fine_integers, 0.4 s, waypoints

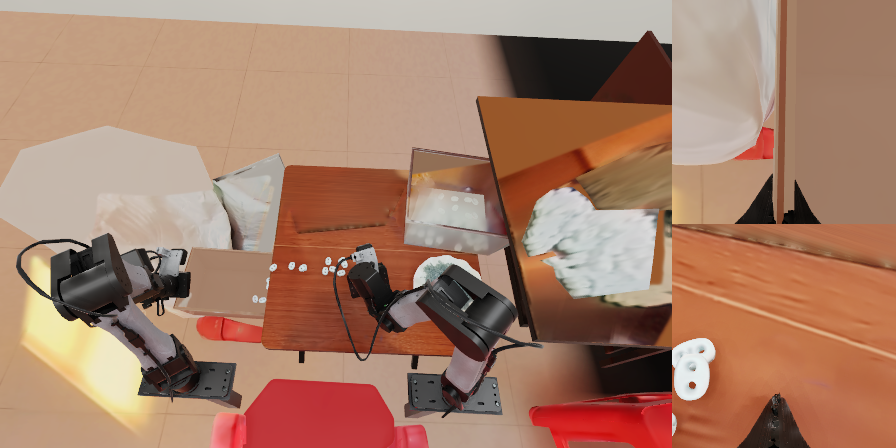R 308 -91 15, 78 19 -59, 30 -95 10, 0. L 268 404 -65, 48 -14 -86, -2 -99 15, 3. Camera -119 -21 953, 51 1 -86, 5 -100 2
30794,-9070,1477,-27187,-4944,-13933,0,26810,40360,-6451,28958,214,7457,270

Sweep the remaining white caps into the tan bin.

33507,-7617,3504,-24780,-3765,-16192,0,29432,40948,-6458,29085,761,7498,0
